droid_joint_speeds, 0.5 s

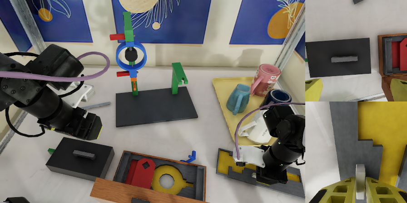R joints -2 72 36 -51 -1 -76, 180 -312 33, 3 1 -100, 96 -26 3, 9. L joints -30 65 68 -73 -4 -15, 207 199 202, 30 -10 -95, -25 -97 2, 76. Camera -81 -9 606, 70 4 -71, 5 -100 -1

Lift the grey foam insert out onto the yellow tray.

[-0.01, 0.02, -0.03, 0.04, 0.00, -0.01, 1.00, -0.39, 0.32, 0.04, 0.06, 0.00, -0.43, 0.18]
